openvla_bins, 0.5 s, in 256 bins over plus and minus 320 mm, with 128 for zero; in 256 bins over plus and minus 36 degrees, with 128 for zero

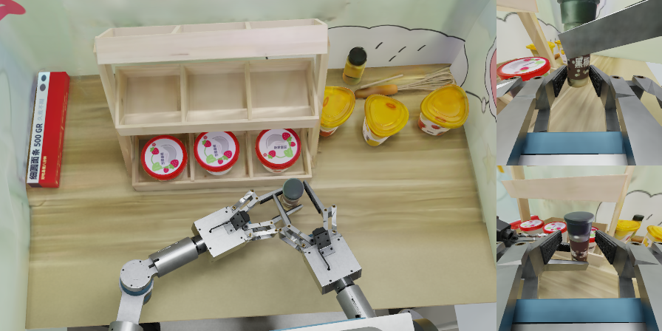R 87 56 1176, -39 -74 55, 91 -38 14, 60. L 88 72 1223, 84 -38 39, 50 82 -29, 41. Camera 1277, 0 -32 -95

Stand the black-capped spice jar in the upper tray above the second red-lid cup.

127 127 129 128 128 128 162 128 128 128 128 128 128 96
